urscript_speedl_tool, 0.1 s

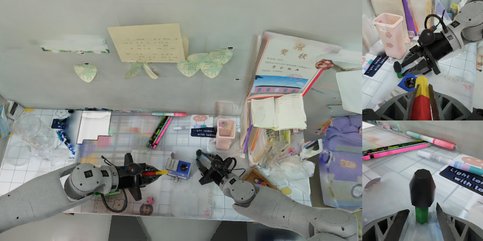R 67 1198 377, -54 47 70, 79 0 61, 35. L -80 1011 265, 78 58 25, 30 0 -95, 14. Camera 1227, -1 91 41, 100 1 0

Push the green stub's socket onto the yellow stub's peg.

speedl(in_tool([0.001, 0.001, 0.024, 0.00, 0.00, 0.00]), a=5) # right
rq_move(150) # right
speedl(in_tool([0.000, 0.000, 0.000, 0.00, 0.00, 0.00]), a=5) # left
rq_move(255) # left
